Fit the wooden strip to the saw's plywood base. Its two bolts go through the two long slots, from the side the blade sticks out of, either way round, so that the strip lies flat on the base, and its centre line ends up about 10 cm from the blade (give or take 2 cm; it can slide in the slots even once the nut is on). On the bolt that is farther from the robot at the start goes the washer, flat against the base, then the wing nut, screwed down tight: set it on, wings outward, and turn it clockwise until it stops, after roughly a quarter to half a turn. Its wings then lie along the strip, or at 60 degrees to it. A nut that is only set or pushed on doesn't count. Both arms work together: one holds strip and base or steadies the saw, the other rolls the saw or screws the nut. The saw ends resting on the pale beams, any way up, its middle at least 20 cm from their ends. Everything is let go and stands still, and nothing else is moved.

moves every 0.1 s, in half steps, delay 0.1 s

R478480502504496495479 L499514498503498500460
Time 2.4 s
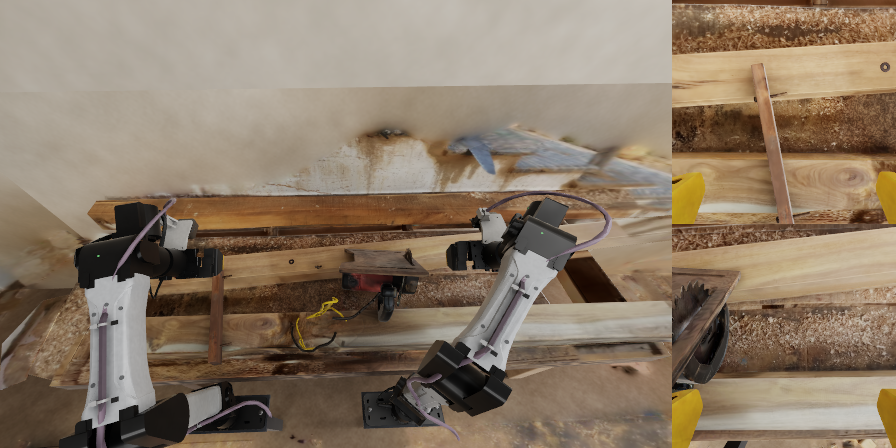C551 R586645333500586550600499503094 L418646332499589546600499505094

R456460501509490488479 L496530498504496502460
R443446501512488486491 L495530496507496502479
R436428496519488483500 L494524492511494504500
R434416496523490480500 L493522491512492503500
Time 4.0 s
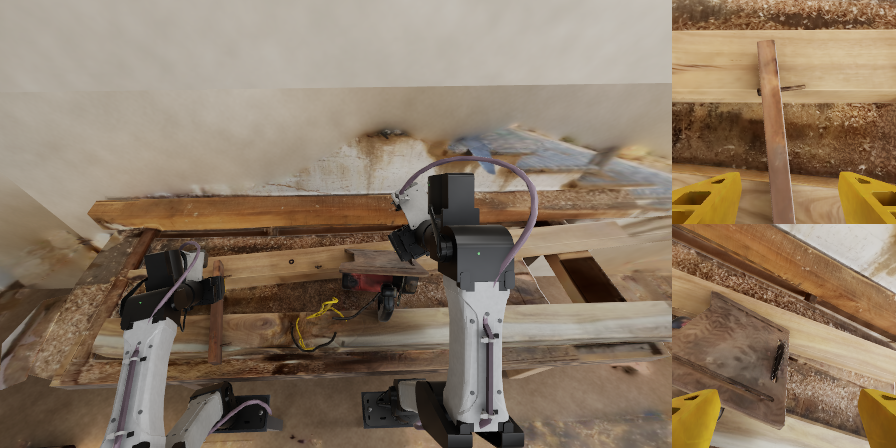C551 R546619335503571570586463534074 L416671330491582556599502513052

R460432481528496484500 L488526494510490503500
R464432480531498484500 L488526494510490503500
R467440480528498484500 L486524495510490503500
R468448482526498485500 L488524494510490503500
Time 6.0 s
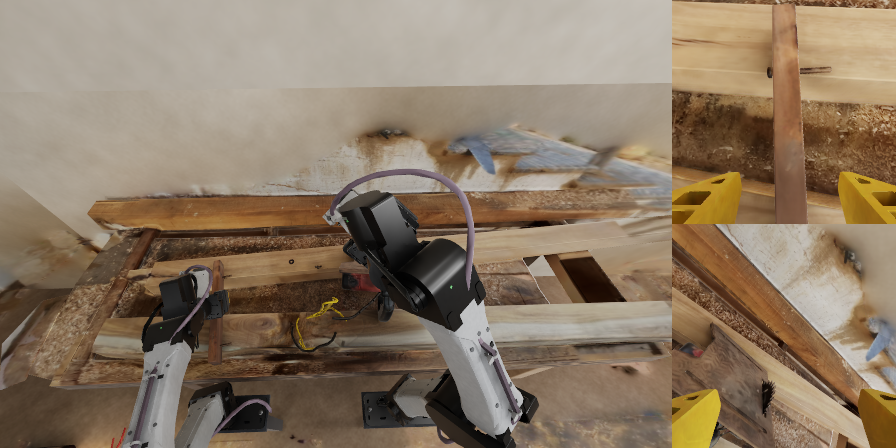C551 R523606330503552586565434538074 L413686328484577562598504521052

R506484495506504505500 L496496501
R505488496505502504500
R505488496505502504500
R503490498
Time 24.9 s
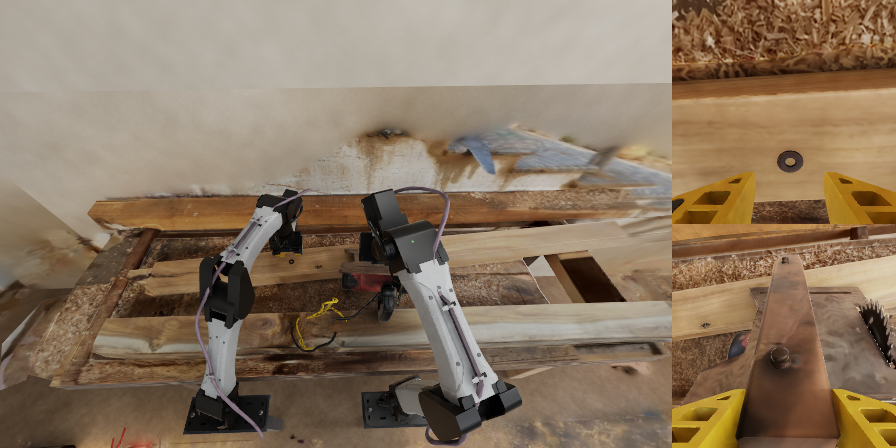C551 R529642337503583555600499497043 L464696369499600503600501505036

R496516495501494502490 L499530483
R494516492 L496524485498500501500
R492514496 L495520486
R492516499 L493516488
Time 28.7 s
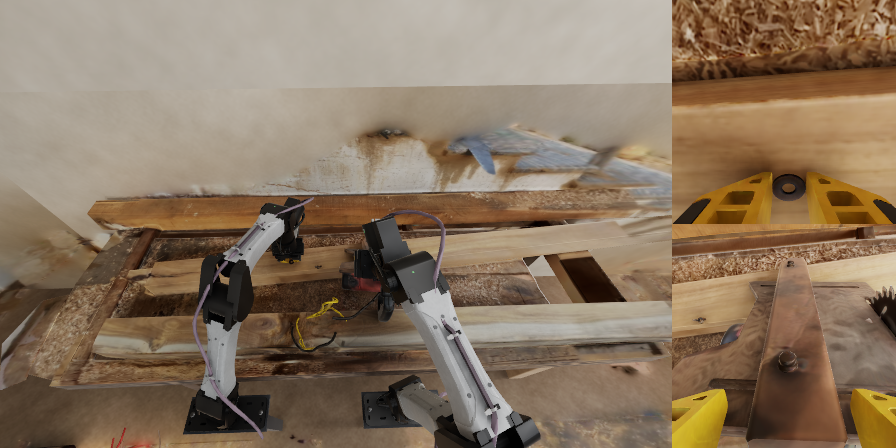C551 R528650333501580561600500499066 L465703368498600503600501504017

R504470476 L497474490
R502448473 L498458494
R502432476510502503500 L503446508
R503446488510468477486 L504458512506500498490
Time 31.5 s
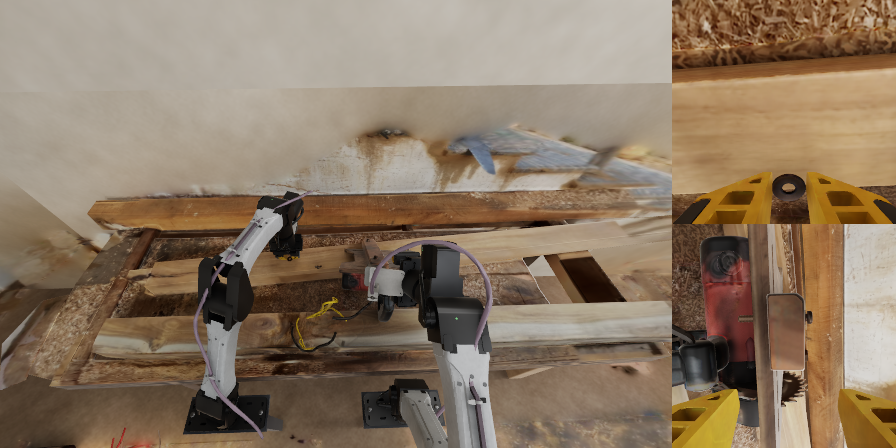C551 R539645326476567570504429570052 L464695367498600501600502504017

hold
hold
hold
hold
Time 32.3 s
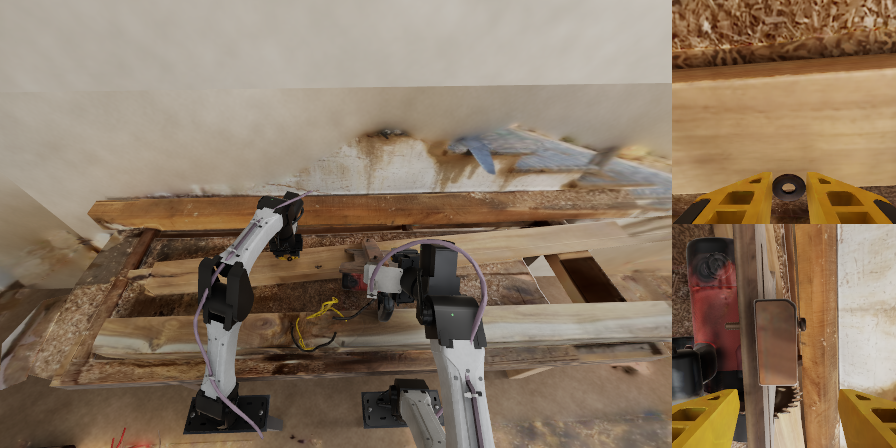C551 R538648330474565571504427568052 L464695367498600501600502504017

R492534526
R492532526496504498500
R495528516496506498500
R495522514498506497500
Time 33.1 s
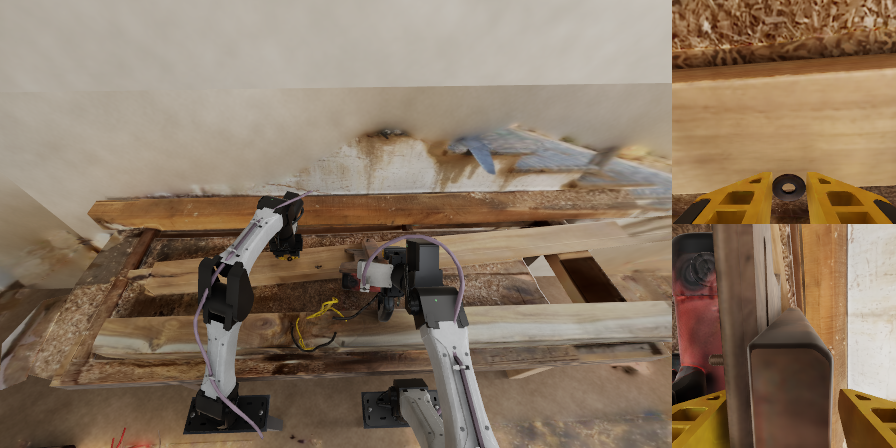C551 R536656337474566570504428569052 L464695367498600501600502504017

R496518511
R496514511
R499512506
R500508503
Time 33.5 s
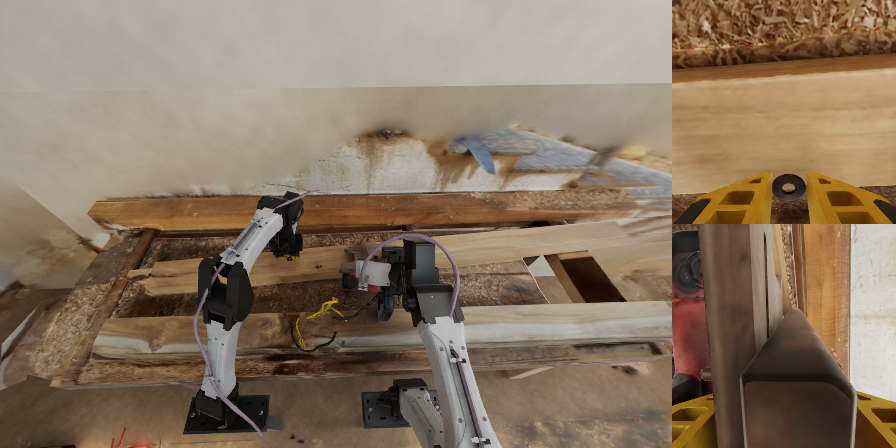C551 R535659338474566570503428569052 L464695367498600501600502504017

R498504501
hold
hold
hold
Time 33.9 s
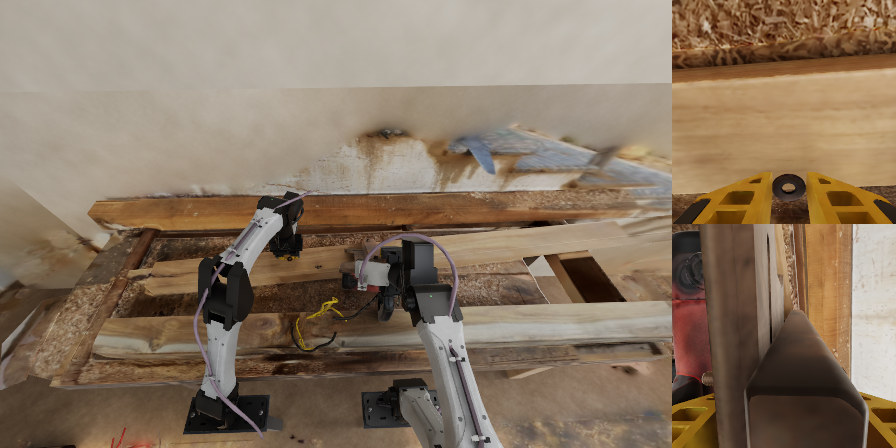C551 R535659339474567570503428570052 L464695367498600501600502504017

hold
hold
hold
hold
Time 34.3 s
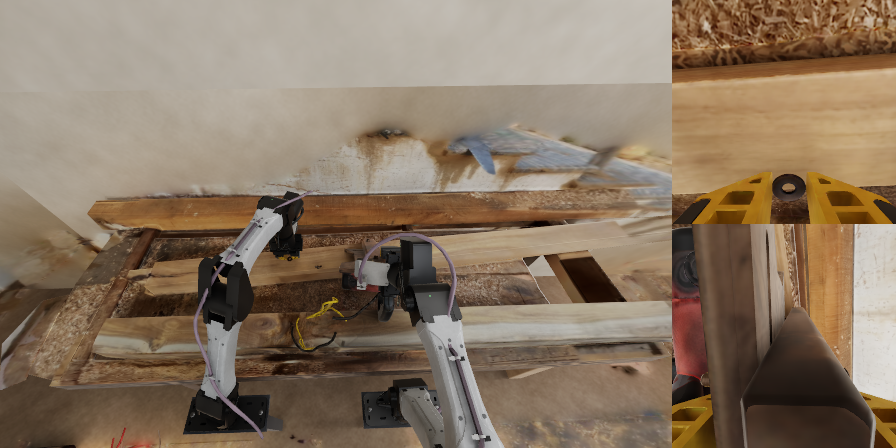C551 R535659339476567570504429570052 L464695367498600501600502504017

R500500500500500500460
R500500500500500500460
R500500500500500500467
R500500500500500500467
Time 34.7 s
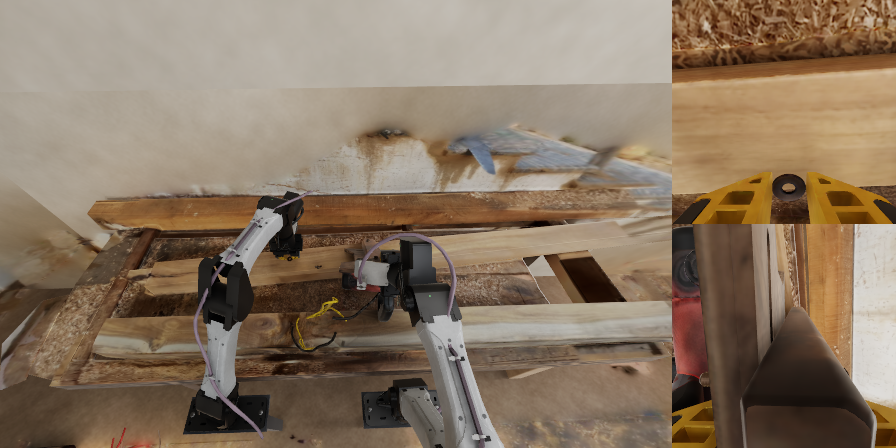C551 R535659339476567570504429570034 L464695367498600501600502504017

R500500500501500502467
R514482515494504512490 L525492506502498483490
R526464528486508524490 L549484511504496466490
R536442540484512535490 L568476516507494454490
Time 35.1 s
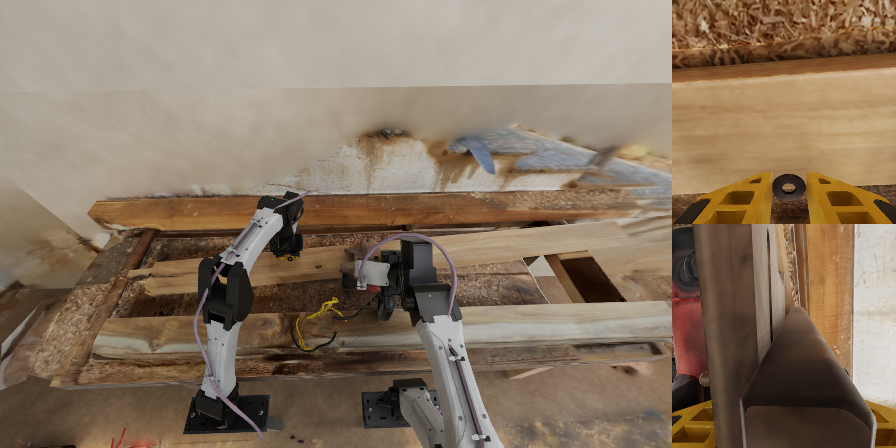C551 R536659339475568569504430571034 L466695367501600502600499504017

R542432548483516543490 L577470514505492448490
R548430552487520548490 L580464509504490446490
R552428554489522549490 L583460506503490445490
R560434552488526550490 L582458502502490443490
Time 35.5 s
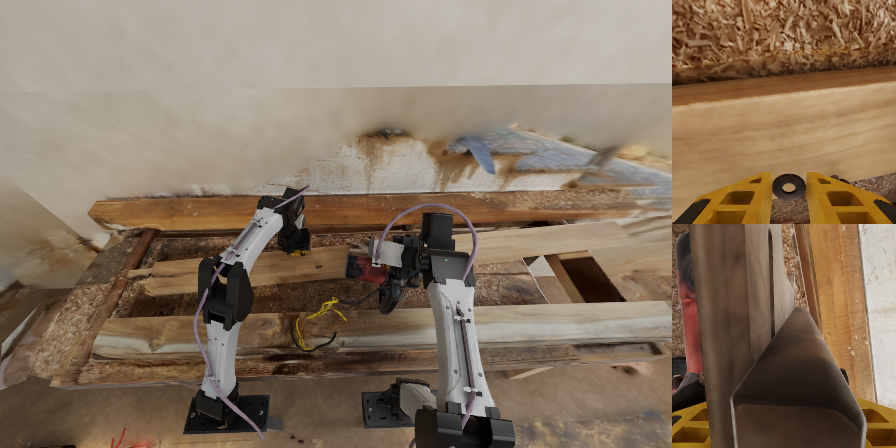C551 R541654345466573560514441580034 L477693372524597507597475506017

R573434552486532551490 L580456496500492444490
R585438551486536551490 L578452490498492446490
R591446549486538551490 L578442490501492446490
R594454543486538551490 L581438488500494447490
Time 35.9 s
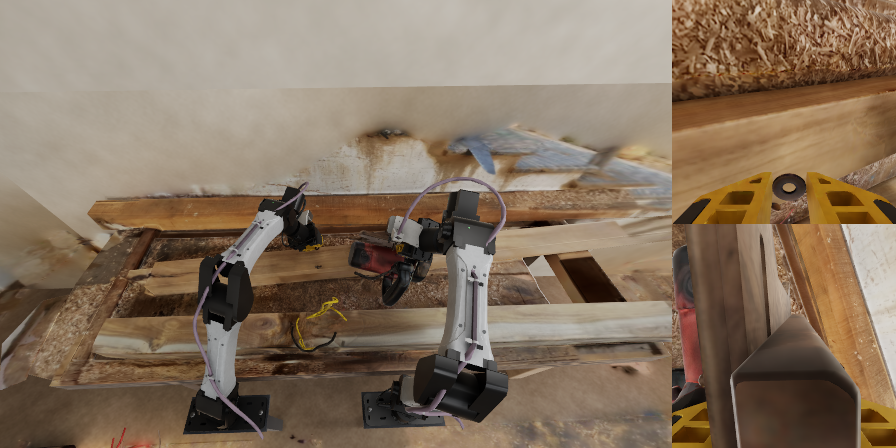C551 R548648351453569554528453584034 L489692376548587512586451510017

R596462542484538551490 L582436485498494448490
R598470538484538551490 L582440485496494450490
R600478534484540551490 L578442483496494452490
R600488529485540549490 L575442483495496454490
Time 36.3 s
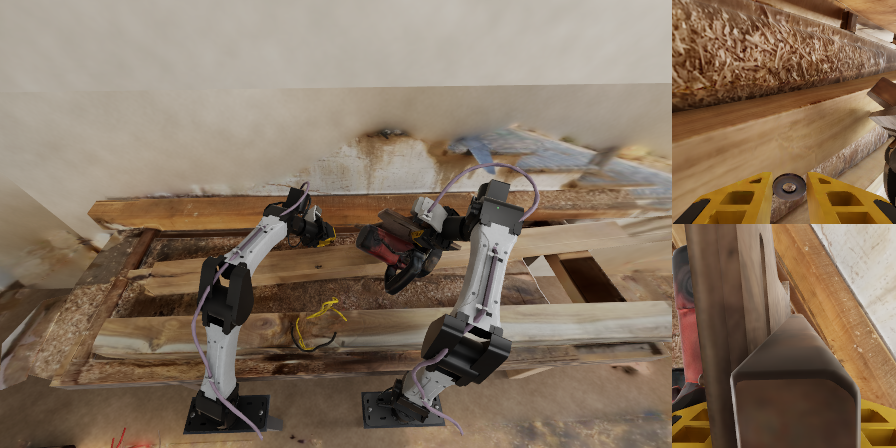C551 R558644356444562555545467583034 L501687380568571518571430509017

R600494524482538549490 L572442482493496455490
R599502520482538549490 L572442482494496456490
R596508517481538547490 L569446482493496458490
R591516510481538547490 L568448480489496460490
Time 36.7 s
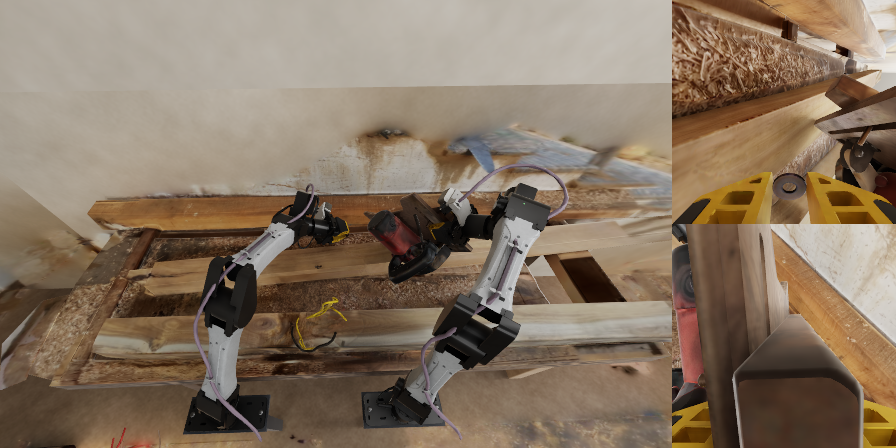C551 R570642360439552560560482578033 L514681383581553523553416507017

R586522507479536549490 L567452481489498463490
R581526503479536549490 L565462485487498464490
R575530503477536548490 L567476489486498468490
R568534500476534551490 L567498491482498471490
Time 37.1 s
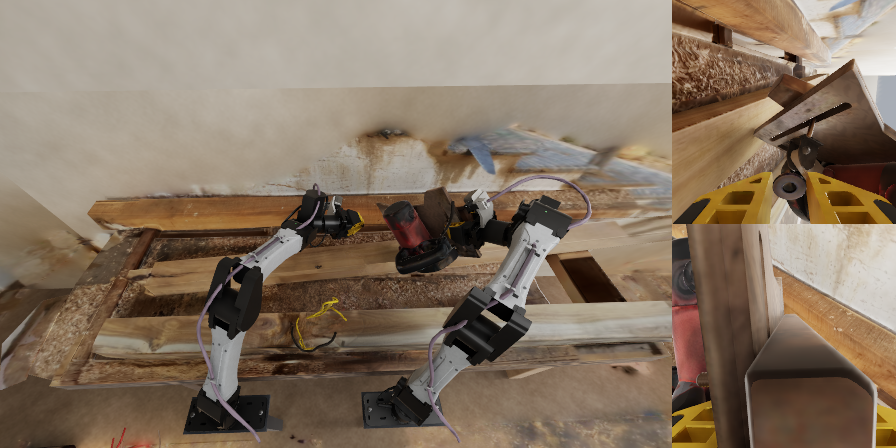C551 R581644361439543567573497568033 L526670384591532527533406502017

R563536497478532550490 L567514499479498473490
R545530496481524540490 L562512502480498477490
R526524498482516529490 L553502507484496479490
R513518500483510521490 L542482508492494483490
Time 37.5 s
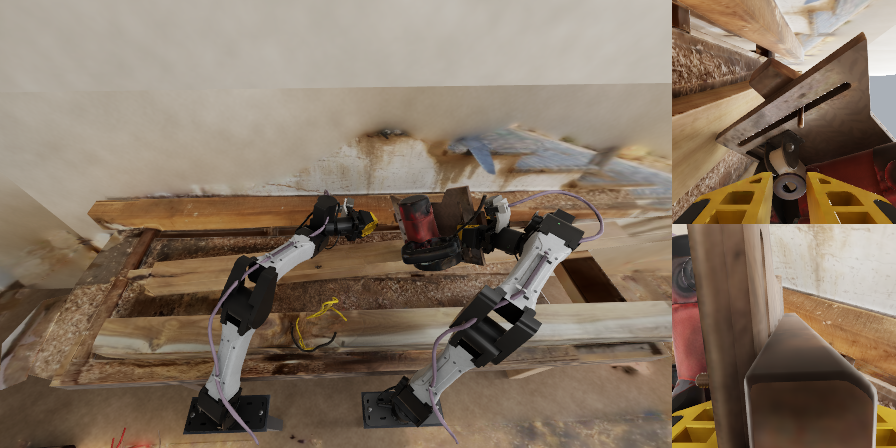C551 R590647360442536573581512558032 L537671384595520525519402507017

R497512500490502513490 L535478509495494486490
R489508499493498508490 L530480510497496490490
R489506499498496504490 L527488509499496493490
R486506498 L522494506499496496490
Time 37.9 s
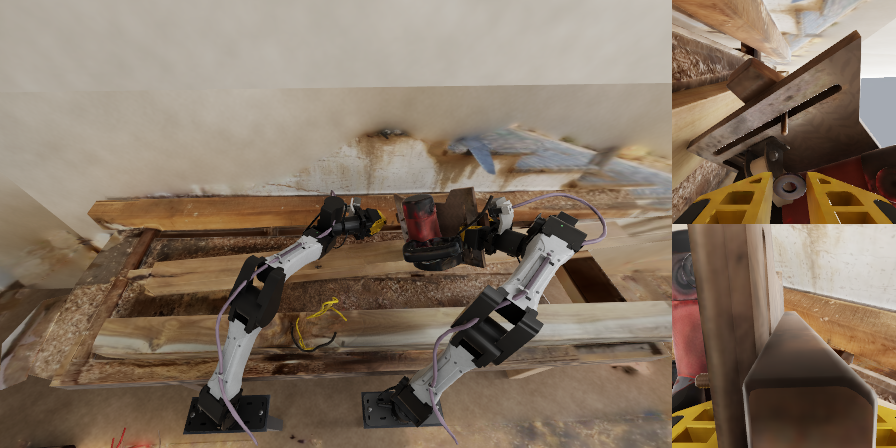C551 R591647360443536573581514557032 L543669385596515526513401509017

R483504498498494501490 L521496504
R479504496500492500490 L521492504
R478502497500490497490 L522494506
R478502497502490496490 L522496506
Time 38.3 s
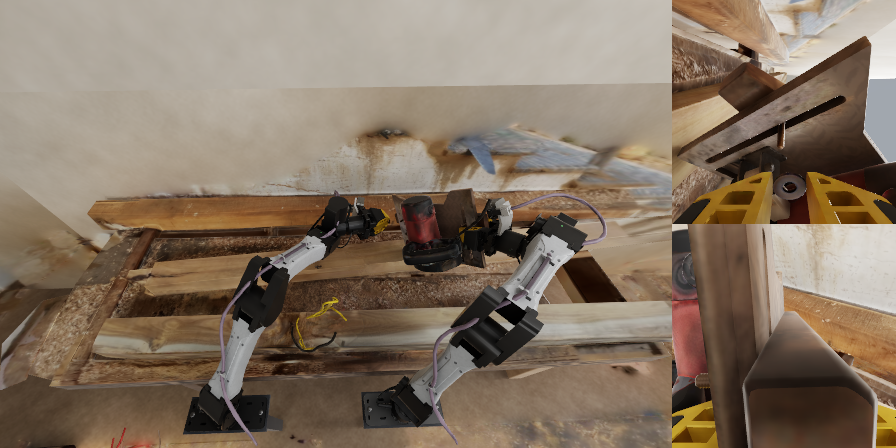C551 R590647359441535573580511559032 L546668386596514526512401509017

R480502500499494498490 L515500503
R483502501 L508500501
R483502501492498503490 L506498501
R483502501494498502490 L504496502
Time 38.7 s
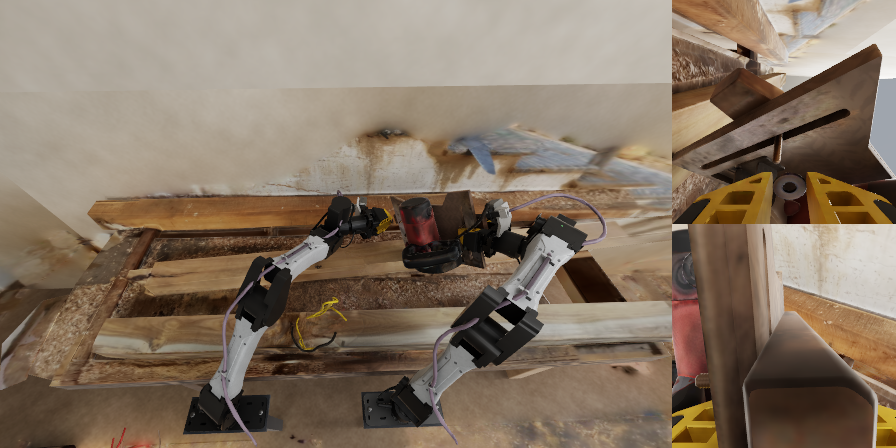C551 R589647358440535572579508561032 L547669386595514526512401509017

R484502502494498502490 L504498502
R483502501492498503490 L504498502
R483502501492498503490 L504498499
R484502502494498502490
R484502502494498502490
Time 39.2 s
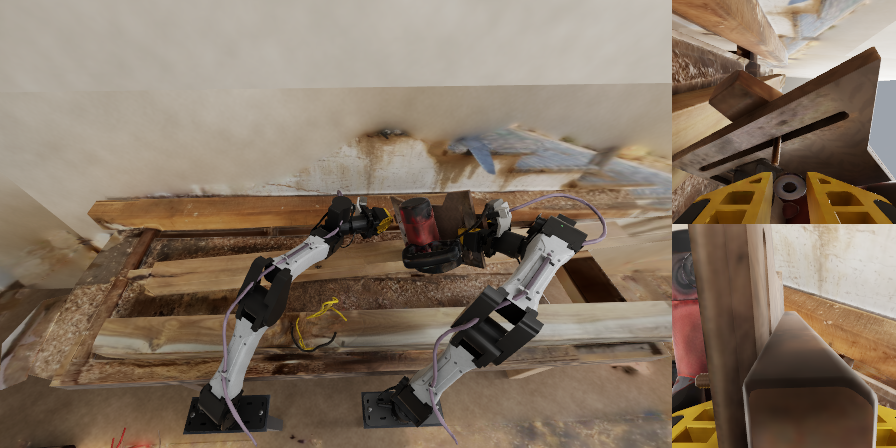C551 R589647358440535572579508561032 L548668386595514527511401509017

R483502501492498503490
R483502501492498503490
R484502502494498502490
R484502502494498502490 L507504499502498496490
R483502501492498503490 L514506499504496495490
R483502501494498505490 L519516495
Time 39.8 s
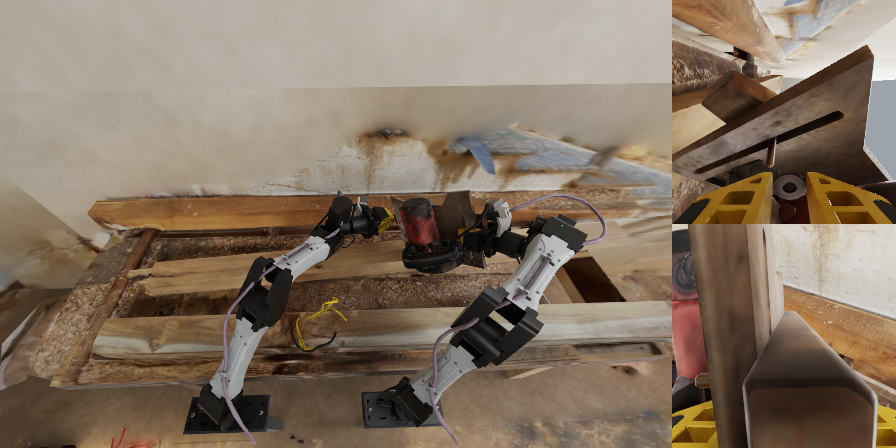C551 R589647358440535572579508561032 L549667387595511528509401507017

R484502502494498502490 L515522496
R484502502494498502490 L512520499497496500490
R483502501492498503490 L510514500500494497490
R483502501494498505490 L513512500502494496490
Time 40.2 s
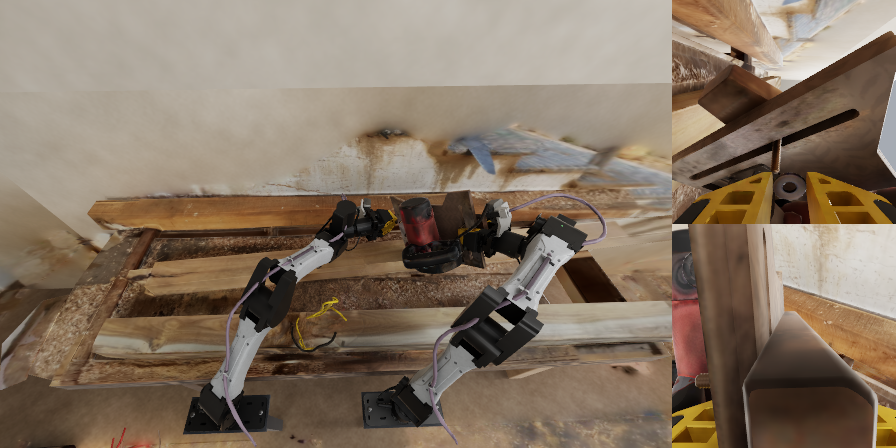C551 R589647358440535572579507561032 L551669386595510529508401507017

R484502502494498505490 L513520497
R484502502492498503490 L510526497
R484502502492498503490 L504522499
R484502502494498502490 L498512501
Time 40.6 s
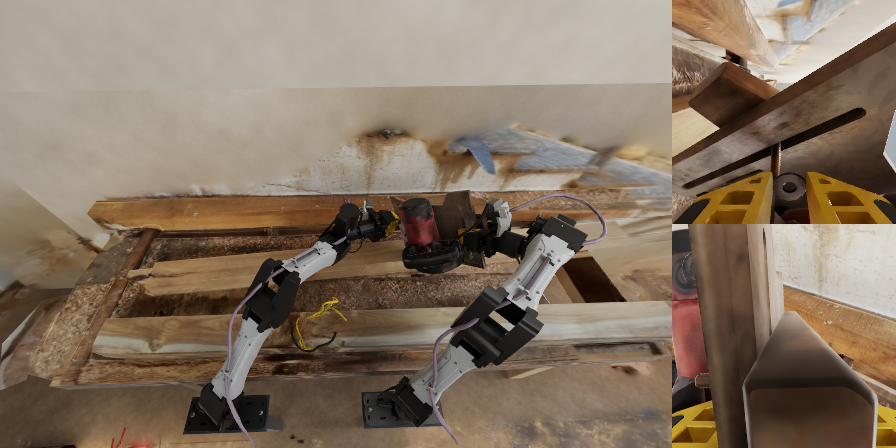C551 R589647358440535572579507561032 L554670386595508531506400506017

R485502504494498502490 L498508501
R484502502495498504490 L498508501
R484502502494498505490 L498508501
R483502501494498505490 L497508500
R484502502492498503490 L499508498
R484502502494498505490 L499508498
R484502502492498503490 L499510498
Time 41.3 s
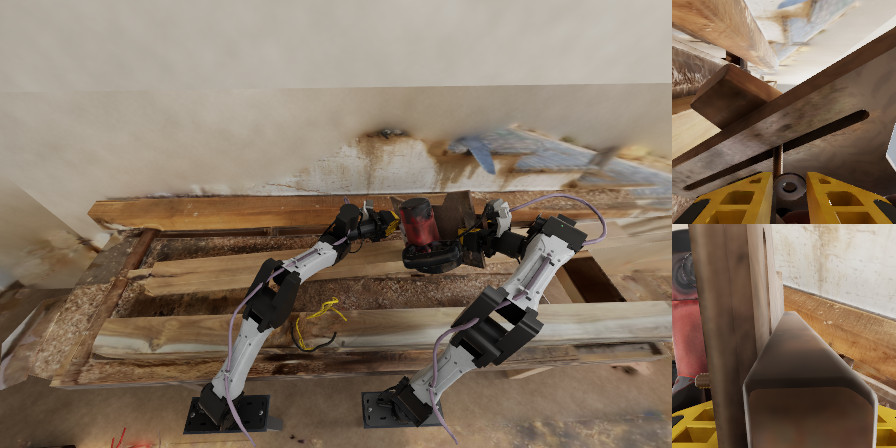C551 R589647358440535572579507561032 L554670386595508531506400506017

R484502502494498502490 L499510498
R484502502494498502490 L499508498
R484502502494498505490 L499508498
R484502502494498505490 L500506500
R484502502492498503490
R484502502492498503490
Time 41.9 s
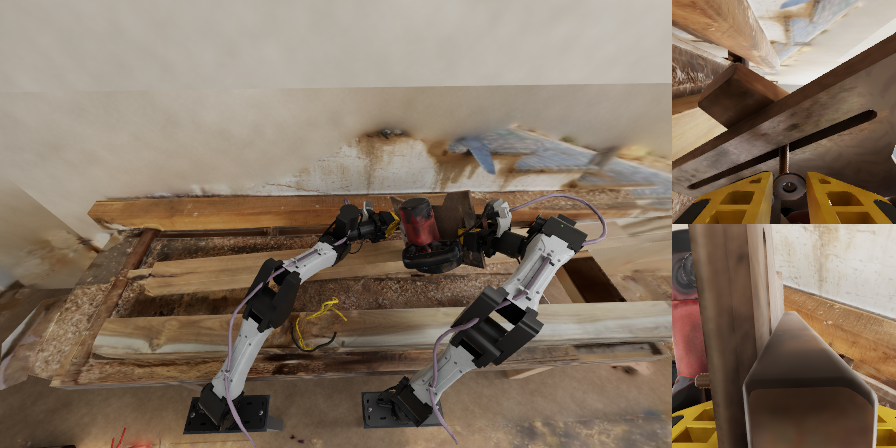C551 R589647358440535572579507561032 L554671386595508531507400506017

R484502502494498502490
R485502504494498502490 L504502505500498500490
R484502502494498505490 L509502508
R484502502494498505490 L509500508
R484502502492498503490 L515492509
R484502502492498503490 L519474511505500496490
R485502504494498502490 L517462509508500494490
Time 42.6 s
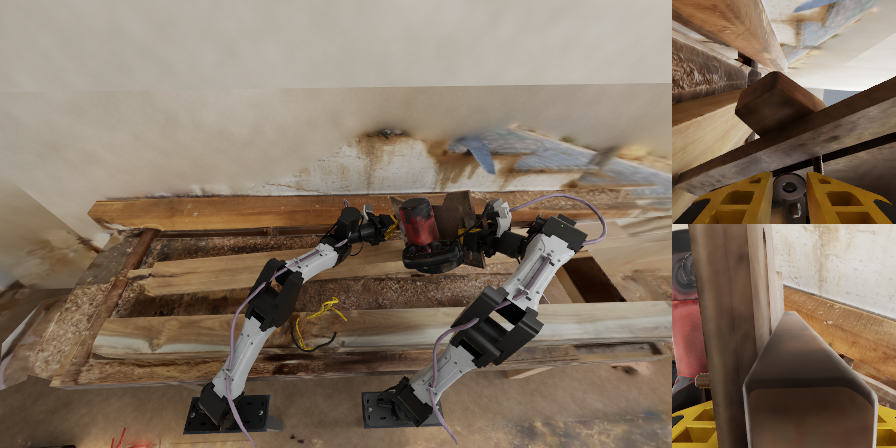C551 R589647358440535572579507561032 L554676387594511532509401509017

R485502504494498502490 L512462506508500494490
R484502502494498505490 L508466504506500495490
R484502502494498505490 L508468504505500496490
R484502502494498505490 L507468502505500496490
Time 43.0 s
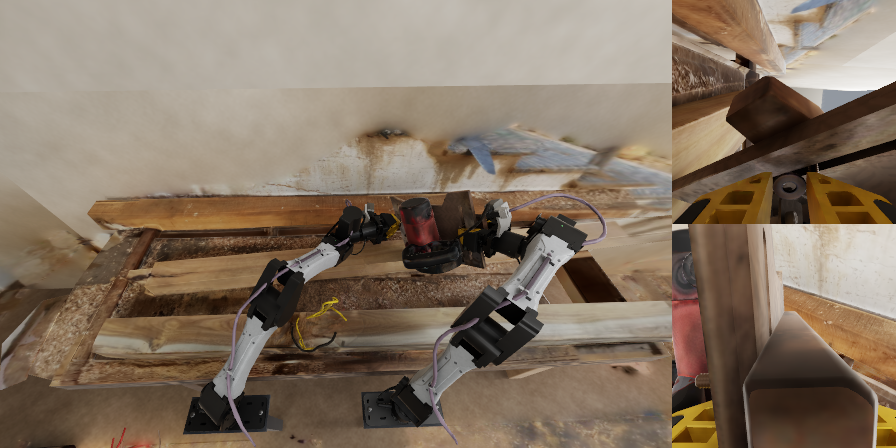C551 R589647358440535572579507561032 L555675388594511533508401509017

R484502502492498503490 L506472501505500496490
R484502502492498503490 L504482499
R485502504494498502490 L502488499
R485502504494498502490 L500492500
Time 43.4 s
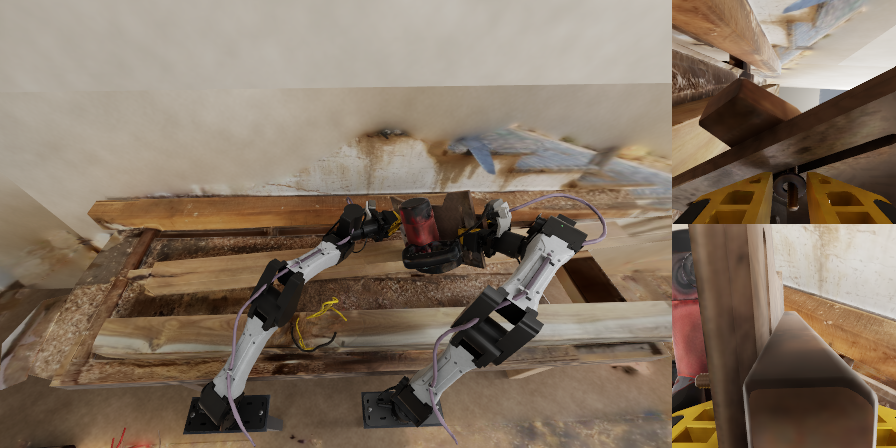C551 R589647358440535572579507561032 L556672388594509533507400507017

R485502504494498505490
R484502502494498505490
R485502504495498504490
R485502504494498502490
R484502502494498505490
R484502502494498505490
R484502502494498505490 L500496500
R484502502494498505490
R484502502494498505490
R484502502494498505490
R484502502494498505490
R485502504494498505490
R485502504494498505490
R485502504494498505490
R485502504494498502490
R485502504494498502490
R485502504494498505490 L502500499
R484502502494498505490 L503498498
R485502504494498505490 L504498495500502500490
R485502504494498505490 L505500494
R485502504494498505490 L505500494
R485502504495498504490 L504500495
R485502504494498502490 L504500495
R484502502494498505490 L504500495
R484502502494498505490 L504498495
R485502504494498505490 L504498495
R485502504494498505490 L504500495
R485502504494498505490 L504498495
R485502504494498505490 L503500498
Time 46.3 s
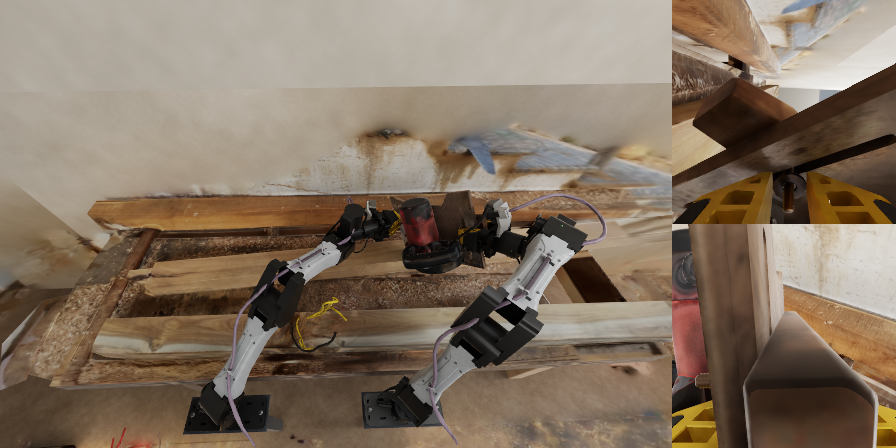C551 R589647358440535572578507562032 L557672388594509533507400507017

R485502504494498505490
R485502504495498504490
R485502504494498502490
R485502504494498505490
R484502502494498505490
R485502504494498505490
R485502504494498505490
R485502504494498505490
R485502504494498505490
R485502504494498505490
R485502504495498504490
R485502504495498504490 L504500499
R485502504494498505490 L506500501
R484502502494498505490 L507500502
R484502502494498505490 L507500502502498499490
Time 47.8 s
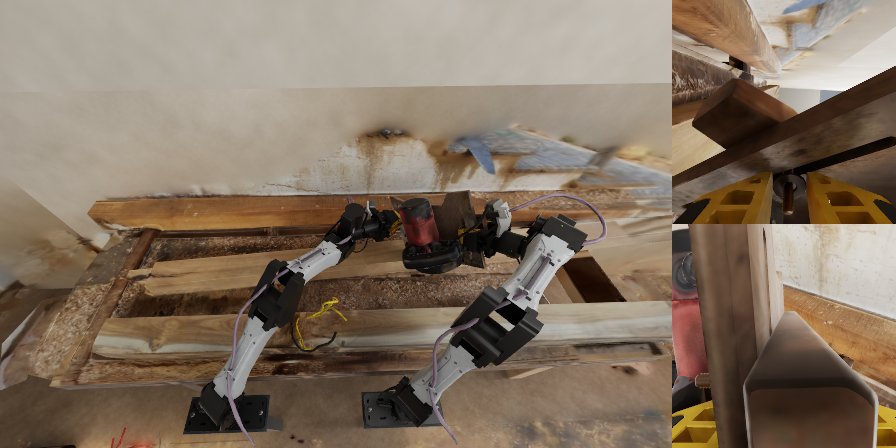C551 R589647358440535572578507562032 L557672388594509533507401507017

R485502504494498505490 L506500501502494499490
R485502504494498505490 L503500500502484499490
R485502504494498505490 L503498500502474499490
R484502505495498504490 L500498500503466500490
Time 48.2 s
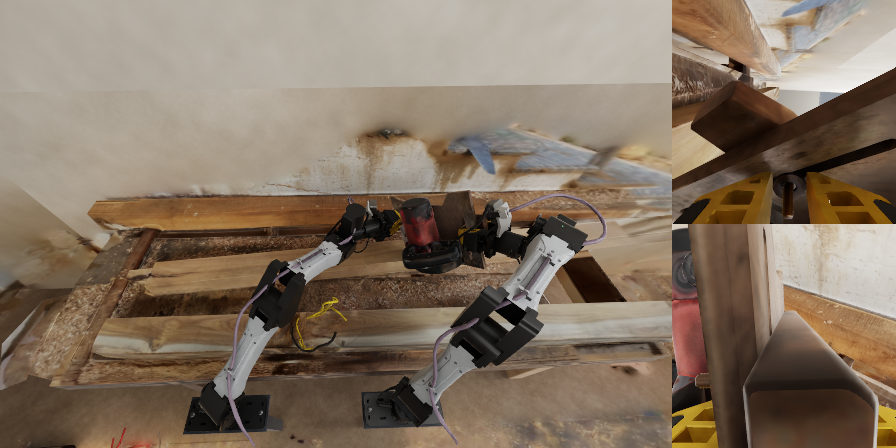C551 R589647358441536572579507561032 L557672389593508536506400506017

R482500506495496504490 L496498498500460503490
R479500506495496504490 L493498498498460504490
R479500506497496502490 L492498499500460503490
R479500506498496504490 L492498499500460503490
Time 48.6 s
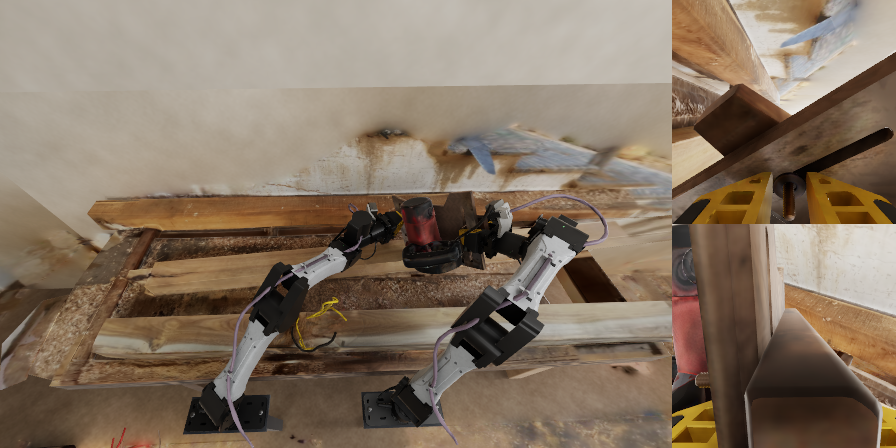C551 R590648358441536572579508560032 L558672389585508551506400506017

R478498504496496505490 L489498499500460503490
R476498506496496505490 L490498500498470501490
R476498506498494504490 L490498500498482501490
R476498506498494504490 L490498500498492501490
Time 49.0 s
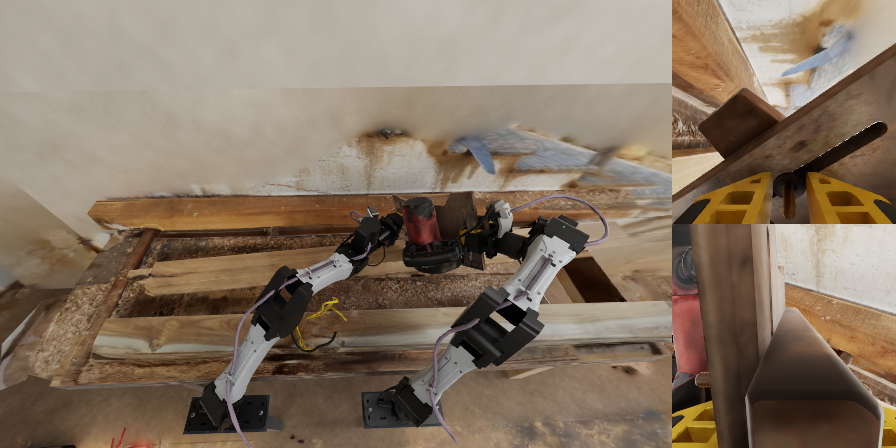C551 R590648358442537572580508560032 L559672389576509565506400506017

R476498506498494504490 L490498500
R478498507500494503490 L489498499
R476498508500494503490 L490498497
R476498508500494503490 L490498497
R475498507498494504490 L489498499
R475498507498494504490 L490498497
R475498507498494504490 L490498497
R475498507498494504490 L489498499500496500536
R475498507498494504490 L490498497500496500536
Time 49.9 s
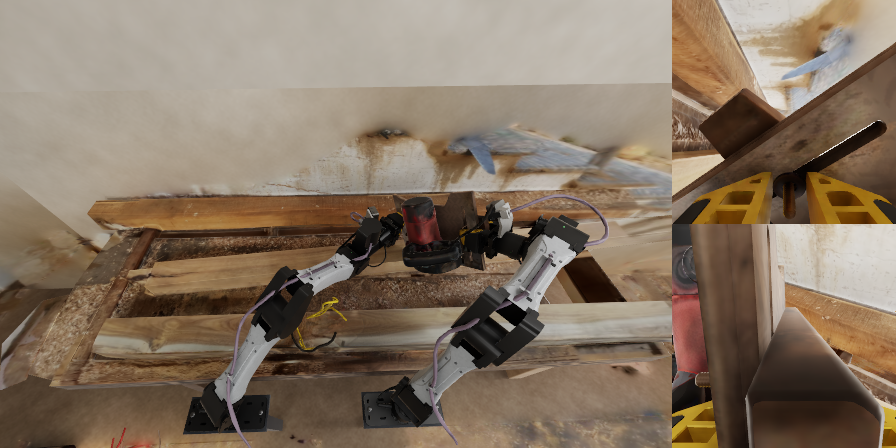C551 R590648358442537572580508560032 L559671389575508566506400506022

R475498507498494504490 L490500500498496501524
R475498507498494504490 L487514503495496504500
R475498507498494504490 L487514503495496504500
R475498507498494504490 L487512503
